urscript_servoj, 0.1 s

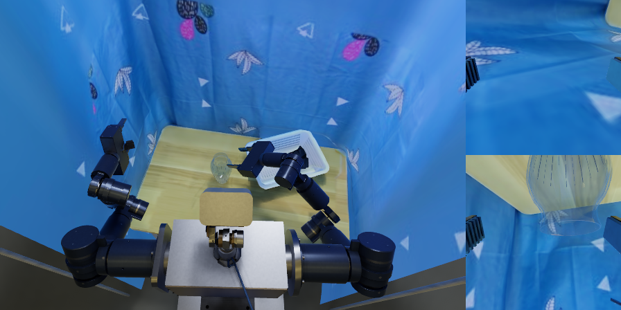R joints 139 -100 46 93 34 -78 2, 473 -12 223, 40 69 -60, -87 50 0, 89. L joints 31 91 -63 -134 7 127 68, 465 405 406, 93 3 -37, -37 1 -93, 92. Camera -171 -23 1284, 53 2 -85, 3 -100 -1
servoj([2.4312, -1.7474, 0.8100, 1.6159, 0.5871, -1.3677, 0.0300]) # right
rq_move(8) # right
servoj([0.5339, 1.5802, -1.1002, -2.3323, 0.1232, 2.2097, 1.1918]) # left
rq_move(0) # left

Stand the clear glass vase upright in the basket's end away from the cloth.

servoj([2.4164, -1.7505, 0.7869, 1.6459, 0.6098, -1.3379, 0.0310]) # right
rq_move(10) # right
servoj([0.5435, 1.5732, -1.1102, -2.3327, 0.1187, 2.1970, 1.1977]) # left
rq_move(3) # left
